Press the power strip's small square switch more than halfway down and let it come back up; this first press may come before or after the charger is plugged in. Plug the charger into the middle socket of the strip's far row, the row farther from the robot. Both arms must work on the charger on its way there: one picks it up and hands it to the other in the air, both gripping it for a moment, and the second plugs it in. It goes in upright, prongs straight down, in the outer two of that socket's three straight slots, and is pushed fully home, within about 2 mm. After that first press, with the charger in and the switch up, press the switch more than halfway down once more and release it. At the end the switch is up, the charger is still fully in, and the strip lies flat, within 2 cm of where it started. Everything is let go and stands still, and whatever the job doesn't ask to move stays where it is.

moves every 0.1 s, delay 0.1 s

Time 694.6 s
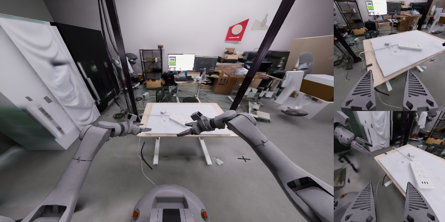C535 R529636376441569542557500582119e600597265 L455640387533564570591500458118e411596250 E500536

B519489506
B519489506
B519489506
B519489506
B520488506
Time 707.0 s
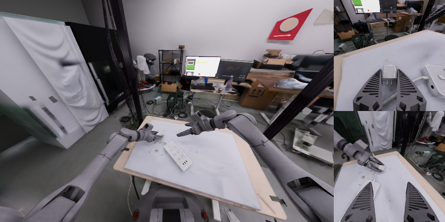C536 R528634373441569542558500582119e598596261 L485665386556562555570500429054e412594260 E500536

R498495492497500504495 L501491499500500500505
R496488481494499509490 L503480494503503500500
R494481471491499514490 L505471488505506500500
R494477462488499516490 L508464476509511501500
R493475456487498517490 L512459467512516502500
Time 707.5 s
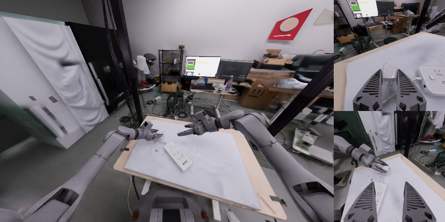C536 R526627364430563535556516581103e599596259 L486654383558559556566505425054e408592256 E500536

R494473454487498517490 L515459457514519502500
R495473453487498518490 L516459452515519502500
R495474455487498518490e510498478 L519460445515520503500
R494476457487499518490e511497478 L521459440515520503500
R497482464487499516490 L521459439515520502500
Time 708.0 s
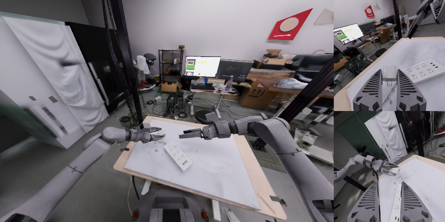C536 R523611342412542520541550576081e601597251 L493631362573548549539530413054e397584242 E500536

R494484467486498516490 L521460438514520502500
R492486476488499516490 L519463444513519502500
R491490483489499515490e502500488 L518465450513518502500
R491494490491499512490e507497492 L514472462510515502500
R495501498494500508494 L511478470508512501500
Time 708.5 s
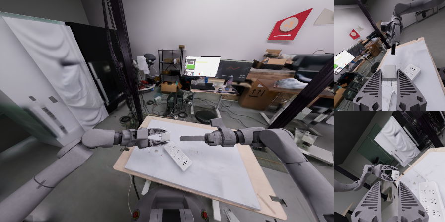C536 R519603328402518510520576562058e601597244 L502610335585542533506554416054e389575231 E500536

R496500500496500506500 L507484481506508500500
R496498500497500505500 L506489487503506500500
R498497501e509495498 L504494494501503500500
R499498501e510494498 L502496498
R502502502 L501497499
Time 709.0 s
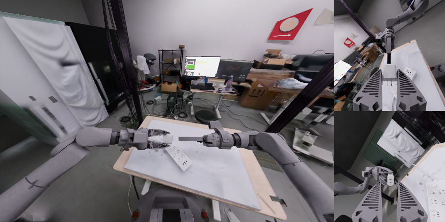C536 R517603328401511509515580558056e602597244 L503606330587541529499559419054e388572230 E500536

L501497499
L502498499
L502498499
L501498499
hold
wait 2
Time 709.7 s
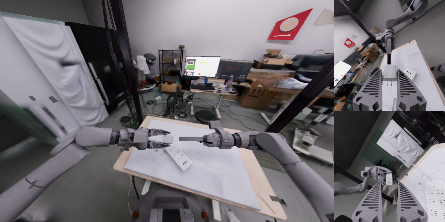C536 R518603329401512509515580558056e603596243 L504605330587541528499559419054e388572230 E500536

hold
R494500499
R489501500
R483501500
R480501500e499501500
R477500500e499501500
R478502503
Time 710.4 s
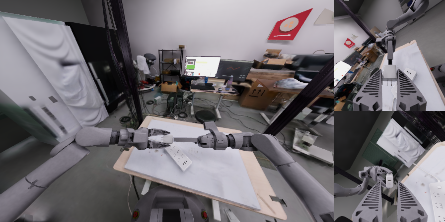C536 R510605328401512509515580558056e601597243 L504605330587541528499559419054e388572230 E500536

R481499503
R485497503
R492498501500500500490e502499501
R497498500500500500490e505497500
hold
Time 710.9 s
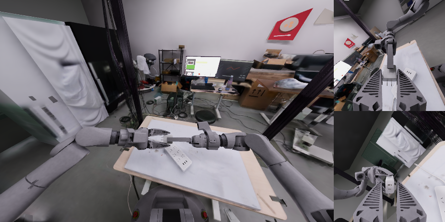C536 R503605329401512510515580558048e599599244 L504605330587541528499559419054e388572230 E500536

hold
hold
hold
R500499500500500500460
R500500500500500500460
R500500500500500500471
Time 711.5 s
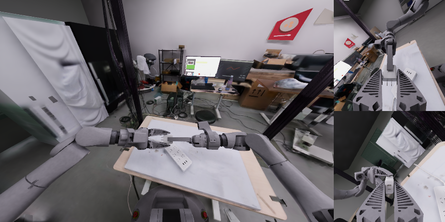C536 R503605329401512510516580558030e600598244 L504605330587541528499559419054e388572230 E500536

R500500500500500500471
R500500500500500500471
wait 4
L500501500500500500531
L500501500500500500531
L500500500500500500519
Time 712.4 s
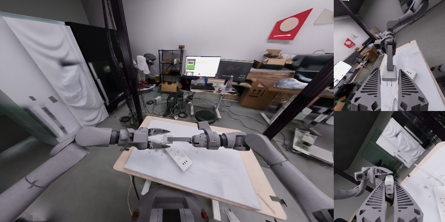C536 R503605329401512510516580558030e600598244 L504605329587540528499559419073e388572230 E500536

hold
hold
hold
hold
L492497498500500500516
L485494495500500500516
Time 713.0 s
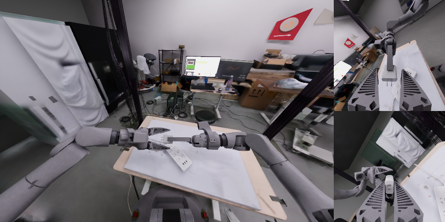C536 R503605329401512510516580558030e600598245 L503604330587540529499559420087e388572230 E500536

R501500500500500497490 L475494490500500500509
R502501500500500494490 L467494488
R504503501500499486490e518486518 L468500489499499501500
R506506502499498479490e520482532 L471505491499498502500e496484480
R511514505500497472490 L475508493499498502500e495483484
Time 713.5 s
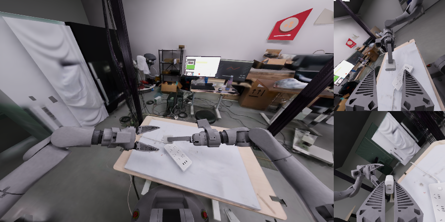C536 R504606329404526509527577558029e603595249 L489601327586541531499561421098e387568221 E500536

R513518507500496470490 L477512494499498503500
R515521511500496470490e527456554 L478511497500498502500
R524526521501498468490e527447555 L479512497500498502500
R527526529503500468490 L480510498500497503500e497487490
R526522534505500469490 L483508497500498503500e496484492
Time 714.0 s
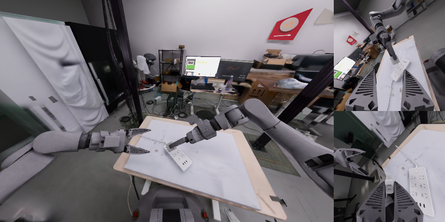C536 R509621329430571500558558558029e611579274 L477604326583544535500561421098e386564215 E500536

R521521532504499470490 L489507495
R516519532504498471490e479458556 L493504497
R511518530504498474490e473461552 L497501498
R508515531504499476490 L499500498e497491499
R504514522503499479490 Le496490500
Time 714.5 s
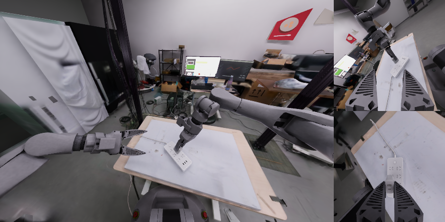C536 R519640336476597498577520561029e603561298 L473606325582546536500561421098e385560213 E500536

R501508521503499483490e467456536 L500502498
R498504518503499489490
R496502514503499492490
R498504504501500496490e487485509
R498501504
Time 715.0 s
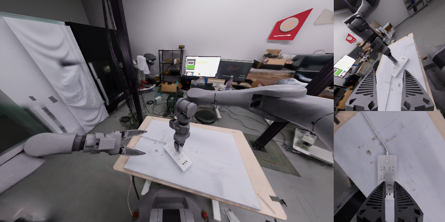C536 R521647340501600499578500563029e590547312 L473606325582546535500561421098e384558214 E500536

R499498507
R500500503e498494502 Le498494499
R500500502e498495502 Le498494499
R500498504
R500499503
